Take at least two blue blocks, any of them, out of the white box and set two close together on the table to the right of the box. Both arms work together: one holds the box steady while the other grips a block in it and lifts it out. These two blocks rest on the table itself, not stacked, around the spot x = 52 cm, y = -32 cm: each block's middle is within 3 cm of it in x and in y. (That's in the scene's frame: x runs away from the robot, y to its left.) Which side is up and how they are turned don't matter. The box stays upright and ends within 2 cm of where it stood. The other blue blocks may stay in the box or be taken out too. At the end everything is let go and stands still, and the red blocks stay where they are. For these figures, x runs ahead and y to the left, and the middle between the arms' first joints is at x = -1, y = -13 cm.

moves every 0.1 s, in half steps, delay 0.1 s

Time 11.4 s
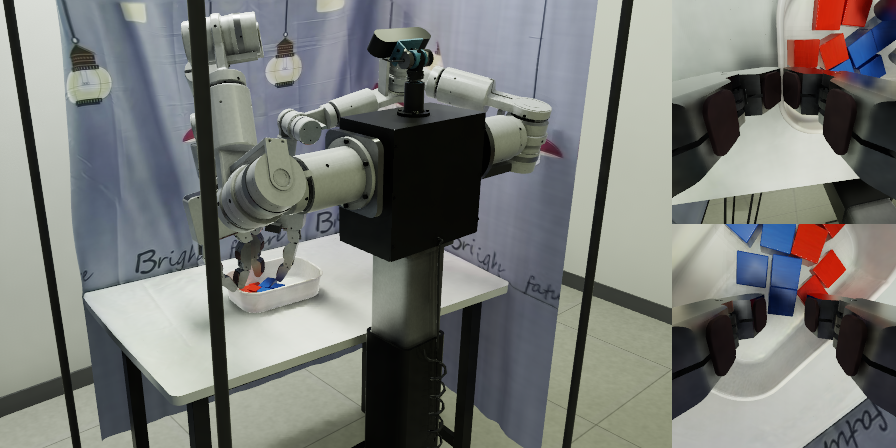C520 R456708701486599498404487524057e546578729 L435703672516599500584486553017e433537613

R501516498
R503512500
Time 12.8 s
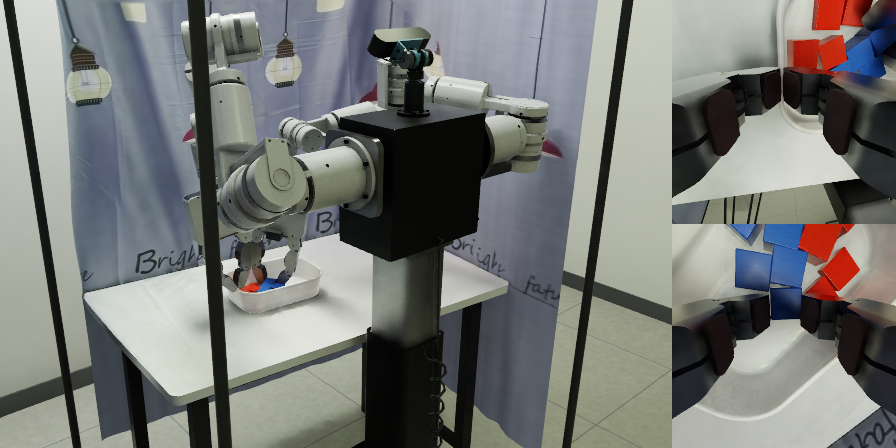C520 R456713700486599498404487524034e546588732 L435703672516599500584486553017e433537613

hold
hold
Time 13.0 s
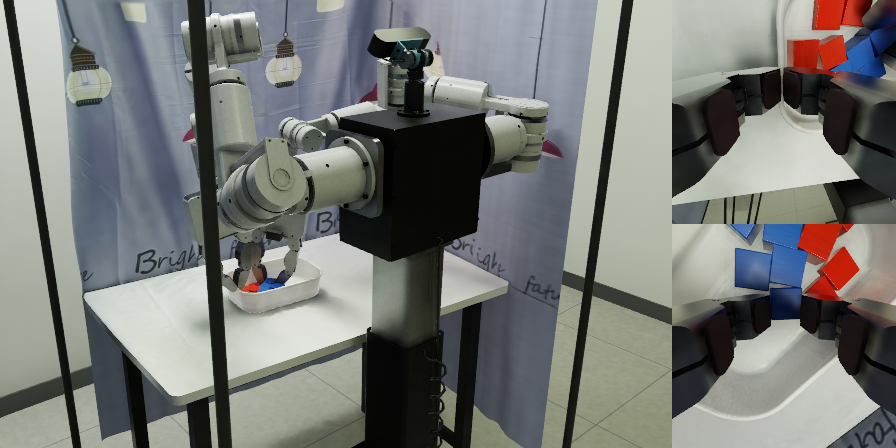C520 R456713700485599498404486524034e546588732 L435703672516599500584486553017e433537613

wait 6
R500490500
R500480500
R501450506500496500500
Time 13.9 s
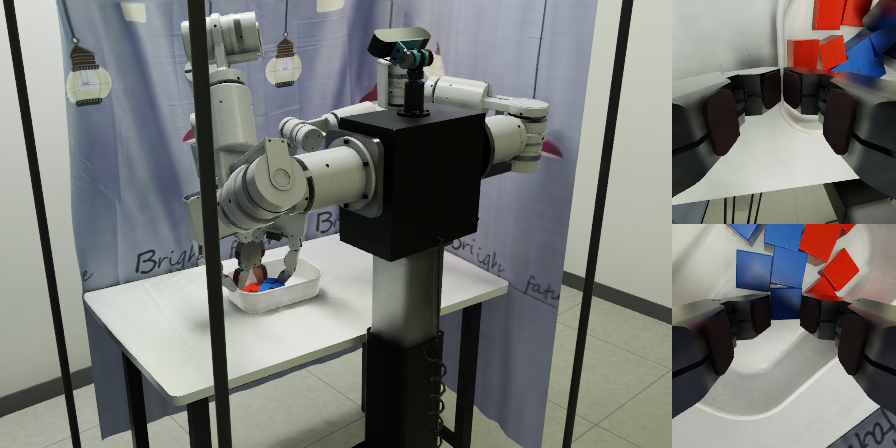C520 R456712700486599497404487524034e547587733 L435703672516599500584486553017e433537613

R505426509500492500500
R518416531501478498500
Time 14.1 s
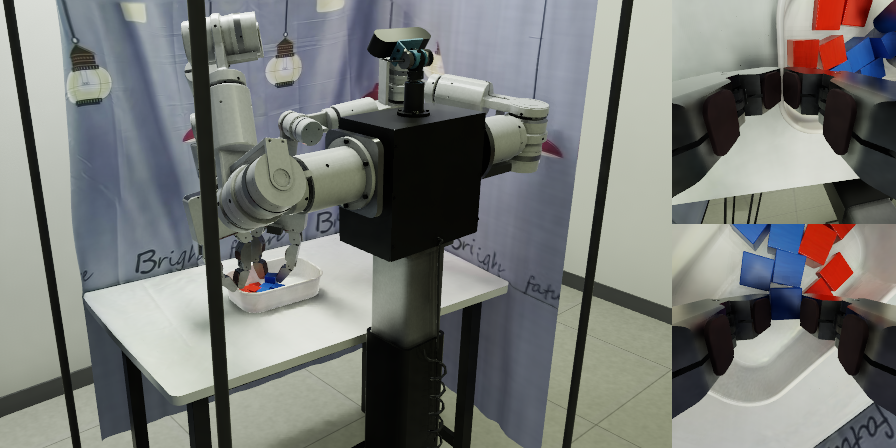C520 R457704701486599497403487521034e548584733 L435703672516599500584486553017e433537613

R533418548503462497500
R539444559501458498500
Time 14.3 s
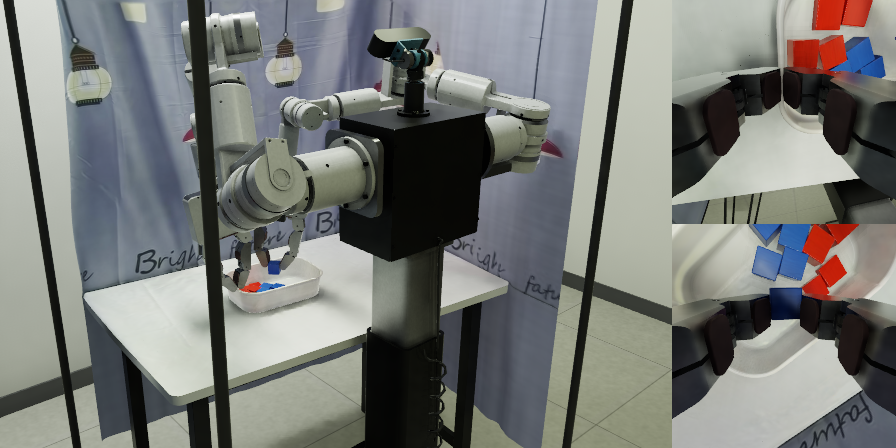C520 R461696706488599496401488506034e551580736 L435703672516599500584486553017e433537613

R541468563501456498500
R530484546501470498500
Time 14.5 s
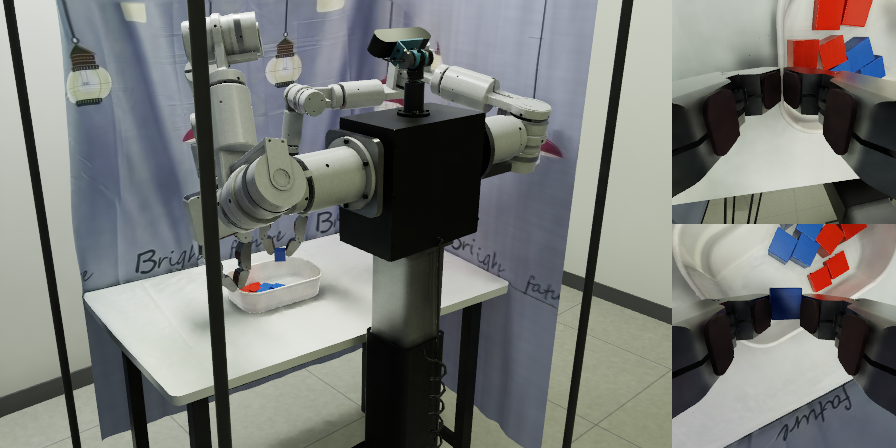C520 R465692712489599495401489489034e555578740 L435703672516599500584486553017e433537613

R516494524500486500500
R508500509500492500500
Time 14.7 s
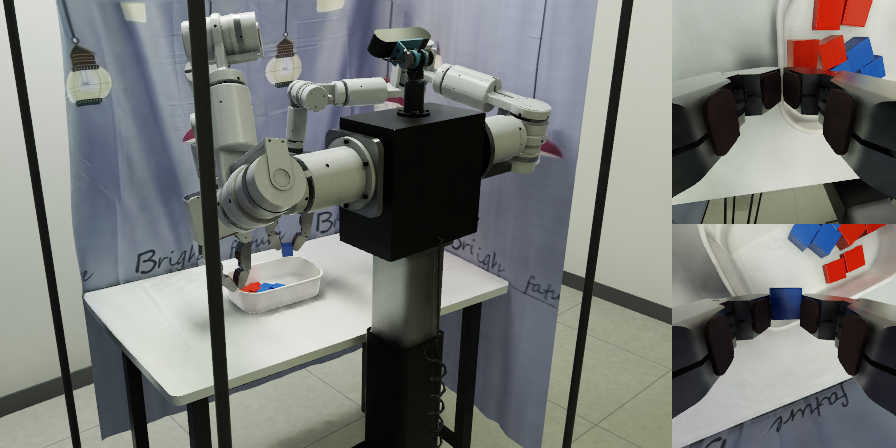C520 R468692715490599494402489483034e557578743 L435703672516599500584486553017e433537613

R503500505
hold
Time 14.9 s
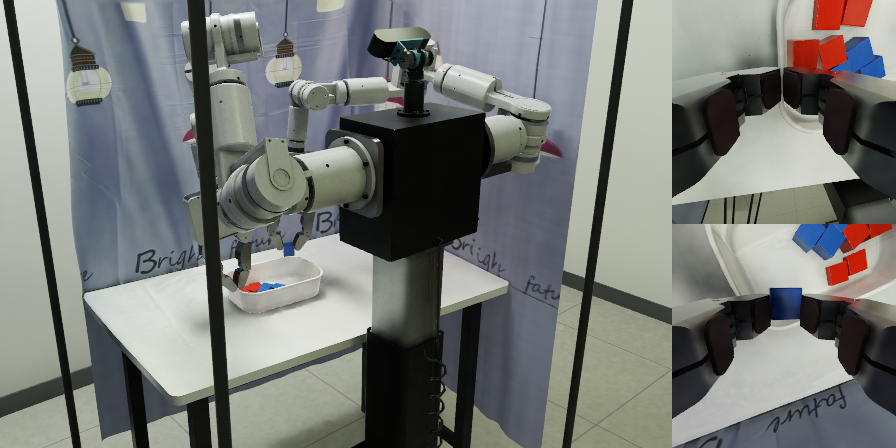C520 R468691715490599494402489482034e557578743 L435703672516599500584486553017e433537613

hold
R503500505500496500500
R508500512500490500500
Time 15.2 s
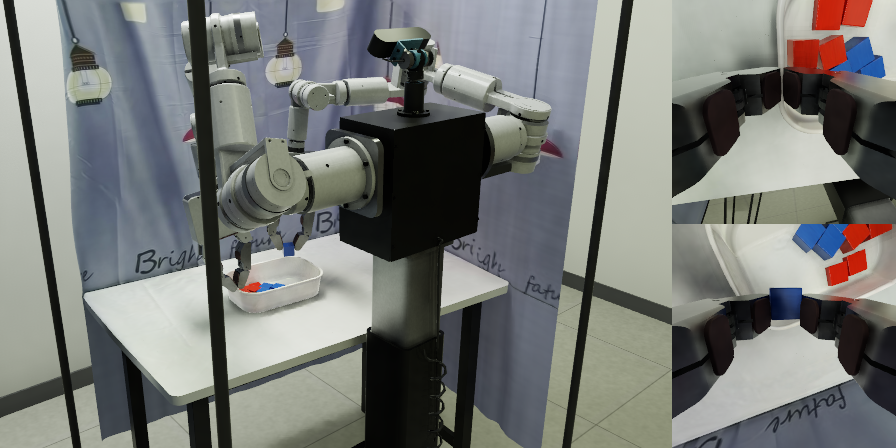C520 R468691716490599494403489481034e557578743 L435703672516599500584486553017e433537613

R524500533500474500500
R539500550500462497500
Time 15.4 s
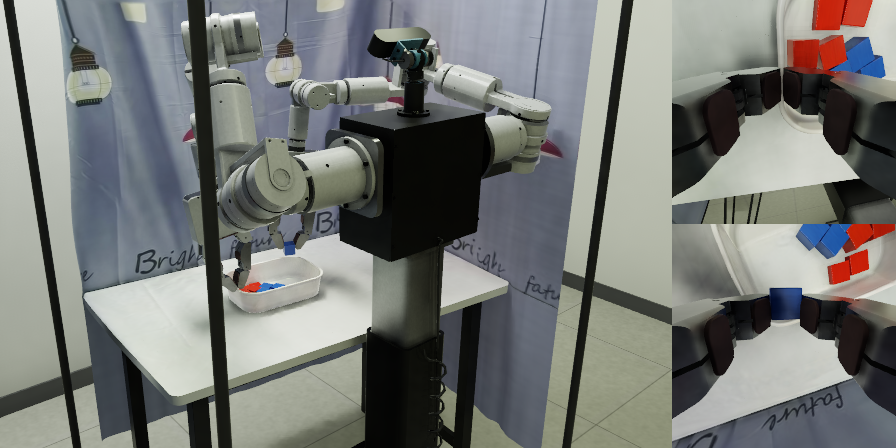C520 R470691718490599493405489471034e559578746 L435703672516599500584486553017e433537613

R552506572498450499500
R558512580497438500500
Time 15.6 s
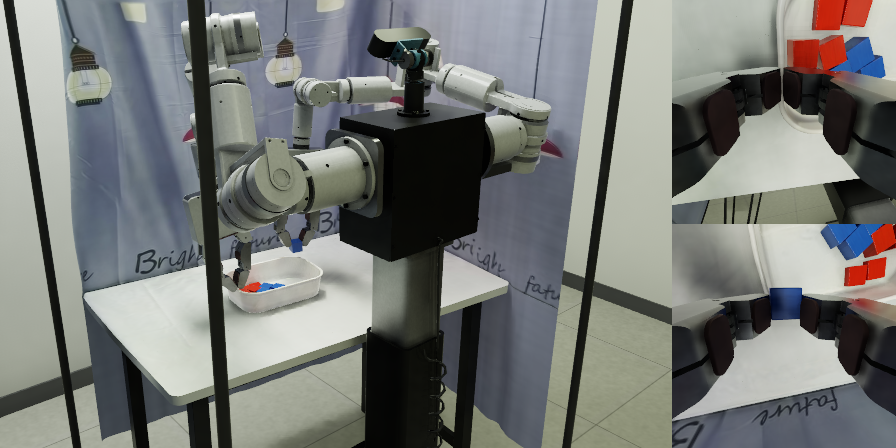C520 R475691725492599491412489453034e563579750 L435703672516599500584486553017e433537613

R565532588497438500500
R564550585497438500500e540520539
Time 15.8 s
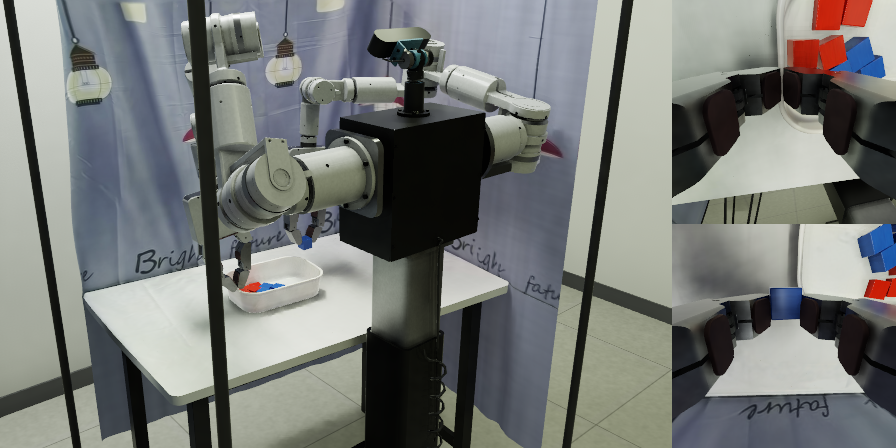C520 R481694734495599489427488433034e568581755 L435703672516599500584486553017e433537613

R561564577496444499500e534526531
R555572572496450499500
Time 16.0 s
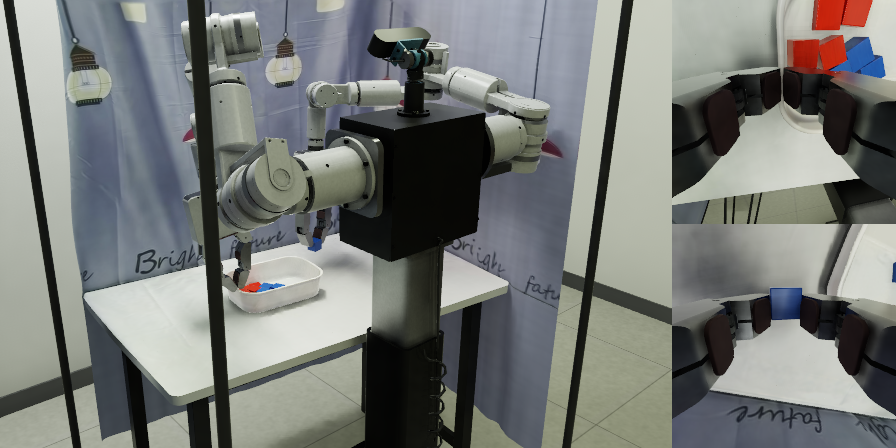C520 R488700742497599487444487418034e571585758 L435703672516599500584486553017e433537613

R538568548497466500500
R525558529497482500500
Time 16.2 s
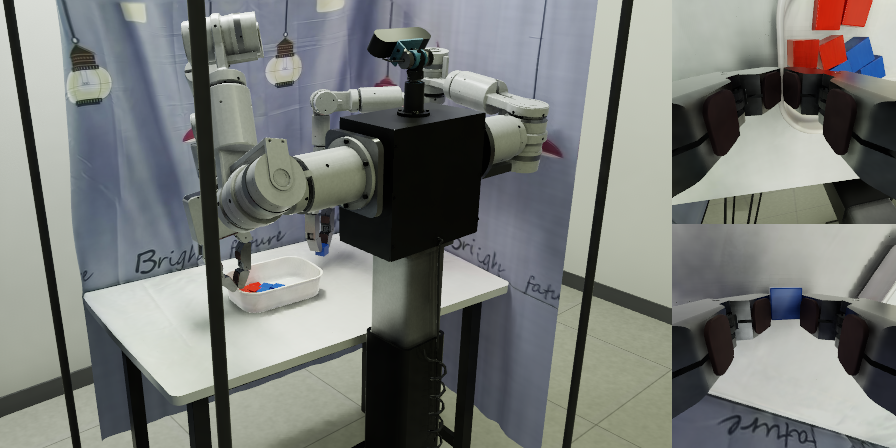C520 R492708749499599486456487411034e573588760 L435703672516599500584486553017e433537613

R513536513500490500500
R505522504
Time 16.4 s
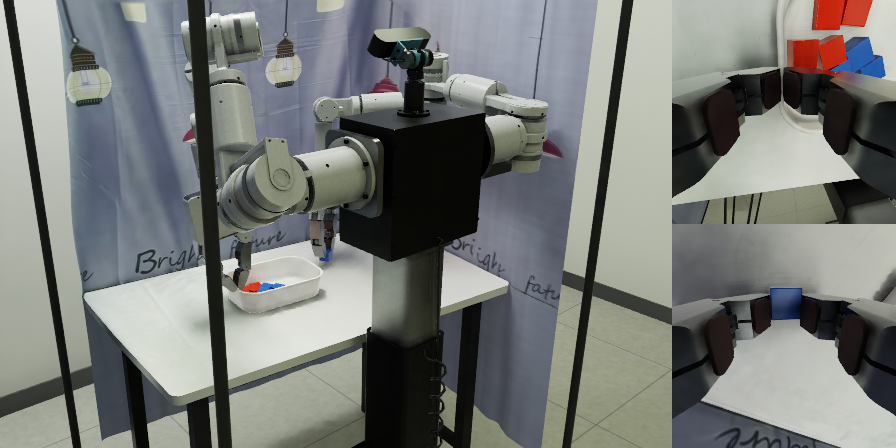C520 R494712750500599485460486409034e574591761 L435703672516599500584486553017e433537613

R500510500
hold
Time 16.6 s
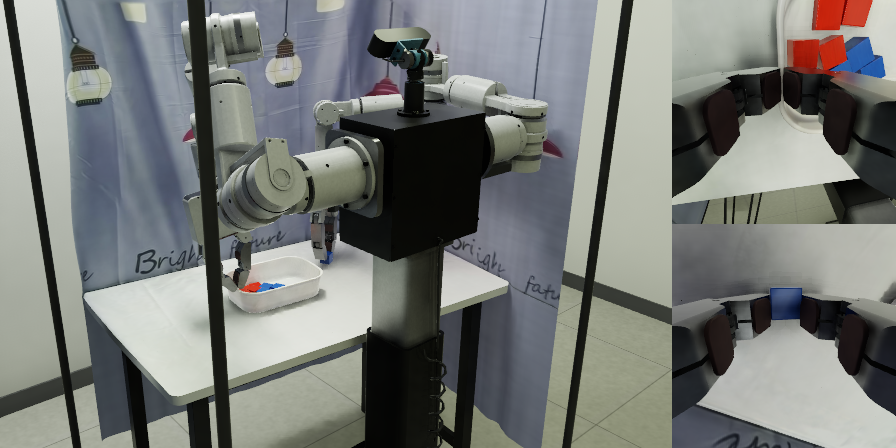C520 R494713750500599485460486409034e574592761 L435703672516599500584486553017e433537613

hold
hold
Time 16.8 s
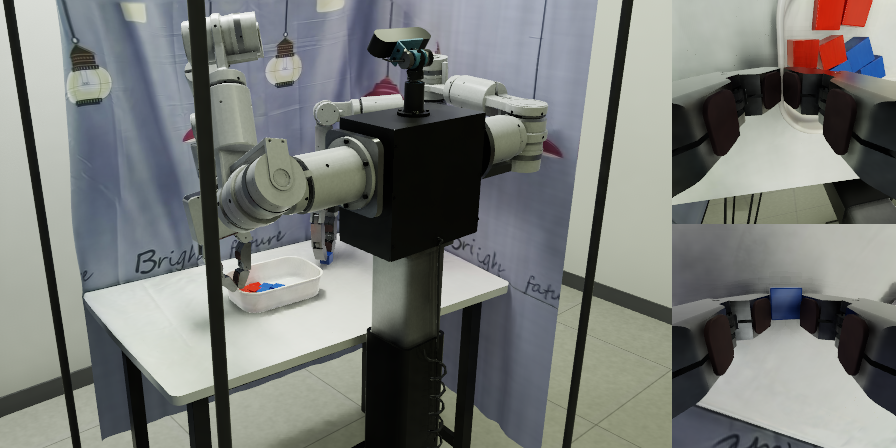C520 R494713750500599485460486409034e574592761 L435703672516599500584486553017e433537613

R502500501500500500511
R500500500500500500511 L500502500
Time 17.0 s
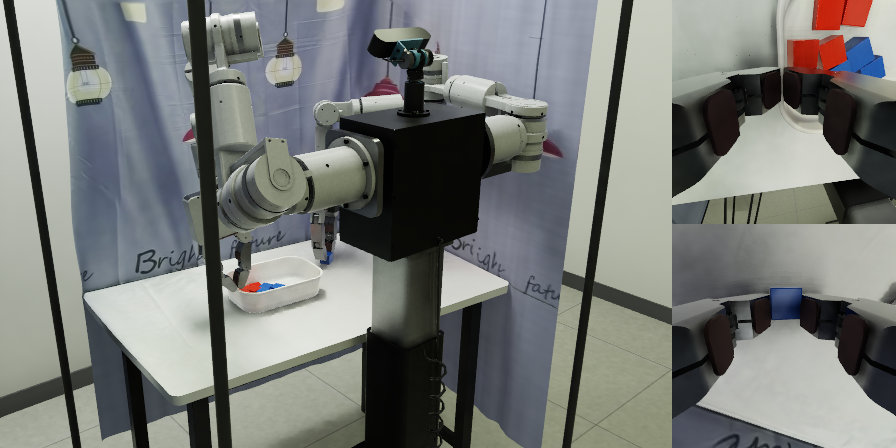C520 R494713750500599485460486409041e574592761 L435703672516599500584486553017e433537613

R500500500500500500515
R500500500500500500516
